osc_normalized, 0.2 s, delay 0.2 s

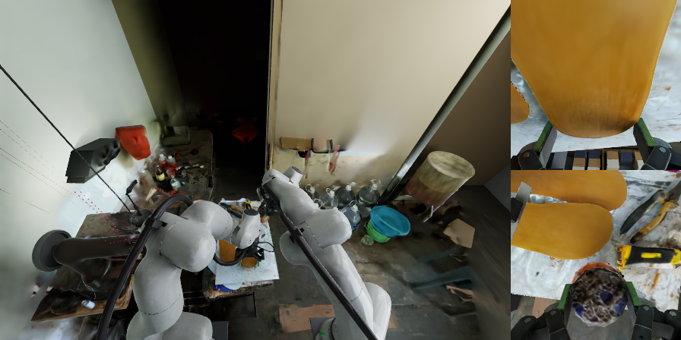R 583 -18 117, -14 50 -85, 96 27 0, 59. L 318 66 25, -33 6 -94, -3 -100 -5, 84. Camera -114 42 1160, 71 -2 -71, -3 -100 -1

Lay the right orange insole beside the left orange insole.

[0.000, 0.000, 0.000, 0.000, 0.000, 0.000, 0.54, 0.024, 0.014, -0.007, 0.002, -0.001, -0.007, -0.73]
